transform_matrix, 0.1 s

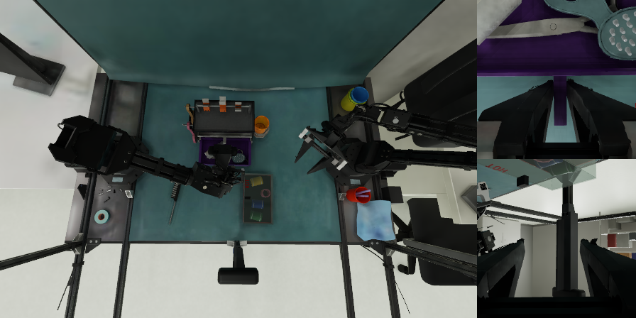R -51 -207 209, -61 55 -57, -67 -75 -2, 45. L -41 51 47, 41 0 -91, -2 -100 -1, 10. Camera -154 5 783, 21 -1 -98, 1 -100 1
right matrix: 0.435 -0.665 -0.607 -0.051 -0.371 -0.746 0.553 -0.207 -0.821 -0.015 -0.571 0.209; gripper: 0.045
left matrix: 0.913 -0.018 0.407 -0.041 -0.019 -1.000 -0.001 0.051 0.407 -0.007 -0.914 0.047; gripper: 0.010

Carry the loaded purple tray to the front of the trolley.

right matrix: 0.435 -0.664 -0.608 -0.051 -0.370 -0.747 0.552 -0.207 -0.821 -0.015 -0.571 0.209; gripper: 0.046
left matrix: 0.914 -0.013 0.405 -0.029 -0.013 -1.000 -0.003 0.051 0.405 -0.003 -0.914 0.048; gripper: 0.000
